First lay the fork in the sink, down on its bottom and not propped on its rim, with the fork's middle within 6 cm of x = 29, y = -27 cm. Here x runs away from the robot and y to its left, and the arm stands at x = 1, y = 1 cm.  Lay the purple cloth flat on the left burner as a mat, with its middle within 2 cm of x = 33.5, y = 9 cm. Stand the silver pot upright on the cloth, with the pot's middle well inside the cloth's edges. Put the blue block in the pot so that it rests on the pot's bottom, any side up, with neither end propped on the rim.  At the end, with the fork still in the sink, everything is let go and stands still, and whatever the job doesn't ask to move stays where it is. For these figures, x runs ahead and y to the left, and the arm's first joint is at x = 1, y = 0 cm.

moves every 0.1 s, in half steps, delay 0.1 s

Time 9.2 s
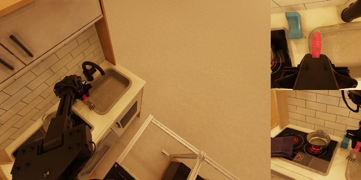C562 R443629312488599513429501429018

R558514549500534500490
R550532541500526500490
R544546534500518500490
R528560520498510501490
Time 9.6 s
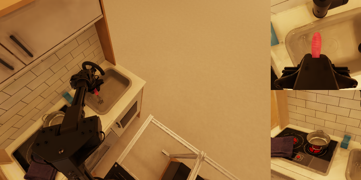C562 R453634320491599513418500443018

R514566515
R508564508
R501554504
R501542502
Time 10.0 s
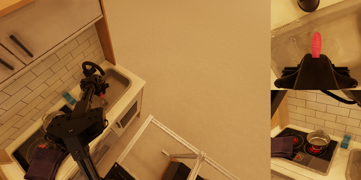C562 R456647322492599513416500446018

R502524501
R502520501
R503520503
R502522501
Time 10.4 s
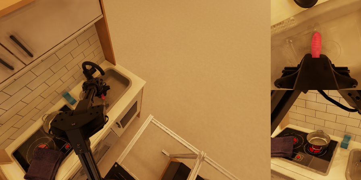C562 R456652323492599513415501447018

R502518501
R503516503
R501516504
R501516504
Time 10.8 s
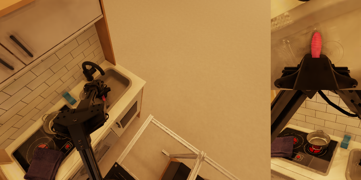C562 R456656322493599512415500447018

R503512503
R503508503
R503506503
R502506501
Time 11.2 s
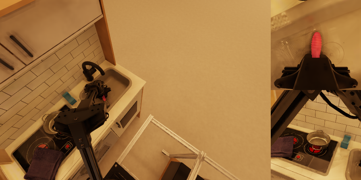C562 R456657323493599514416501446018

R502506501
R501504502501502502517
R502506501501502502517
R502506499498500501513
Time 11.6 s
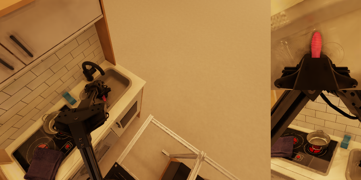C562 R456658323493599513416501446026

hold
hold
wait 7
R494470510
R491442519
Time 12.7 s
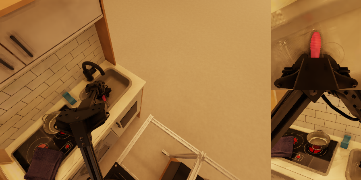C562 R456658323492599513416501446033

R493426512
R495422503
R494420502
R491420498
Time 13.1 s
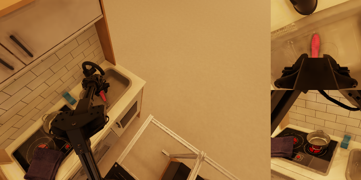C562 R456646324492599512416499446033

R484426486504502499500
R478430473
R471448452499506498500
R466470434497512497500
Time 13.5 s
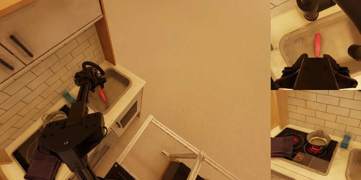C562 R453633322491599514413499450033

R474484447497506497500
R469488452499504498500
R463494446499512496500
R457496437499510496500
